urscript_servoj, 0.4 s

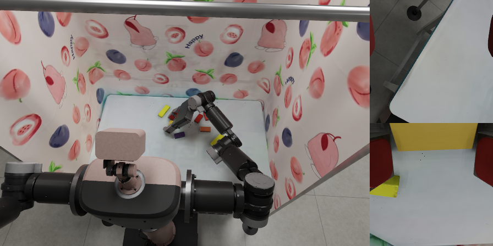R joints -39 108 -126 47 38 -71 -40, 534 -29 17, 13 53 -84, -97 25 0, 50. L joints 65 -103 -25 -112 -16 -79 -149, 262 479 362, 58 -5 -82, 46 -80 38, 104. Camera -209 -175 1231, 53 3 -85, 6 -100 0
servoj([-0.6789, 1.8896, -2.2059, 0.8137, 0.6665, -1.2407, -0.7028]) # right
rq_move(134) # right
servoj([1.1320, -1.8053, -0.4308, -1.9519, -0.2833, -1.3841, -2.6068]) # left
rq_move(4) # left

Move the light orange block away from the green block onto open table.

servoj([-0.6780, 1.8902, -2.2069, 0.8132, 0.6661, -1.2404, -0.7017]) # right
rq_move(119) # right
rq_move(0) # left
